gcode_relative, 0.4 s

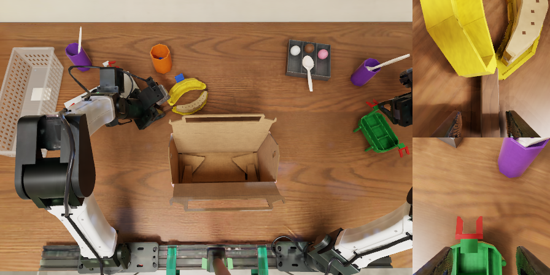R 390 -474 120, 54 18 -82, 35 -93 2, 49. L 416 172 17, 32 -56 -77, -86 -51 1, 35. Camera 61 33 788, 33 -1 -94, 0 -100 1

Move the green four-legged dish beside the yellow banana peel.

T1 G91 G1 X6.2 Y3.1 Z-11.4 A0.3 B0.3 C0.3 S49.5
T2 G91 G1 X0.0 Y0.0 Z0.0 A0.0 B0.0 C0.0 S36.1
